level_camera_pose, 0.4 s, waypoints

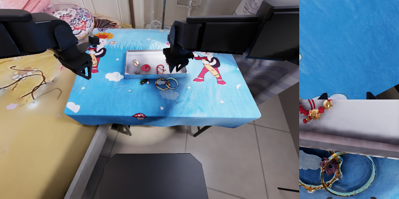R 106 387 370, -1 100 0, 98 1 20, 26. L -238 346 305, 0 100 1, 83 0 -56, 29. Base. Camera 469, 0 87 50, 100 0 0
R526597343499600500598501520026 L440586326500600501583500444029 B500500500

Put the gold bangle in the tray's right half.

R532597343500600501599500516027 L440586326500600500583500444030
